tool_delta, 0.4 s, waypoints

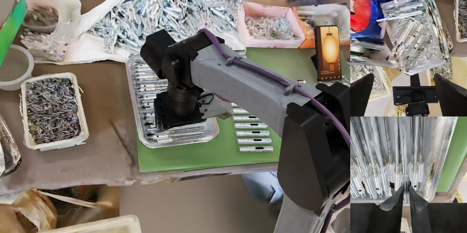R 89 652 321, 12 99 2, 20 -1 -98, 9. L -369 407 247, -4 89 45, 100 0 8, 87. Camera 703, 16 87 47, 98 -18 0

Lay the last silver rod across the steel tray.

R501496507501506502491 L500500500500500500501
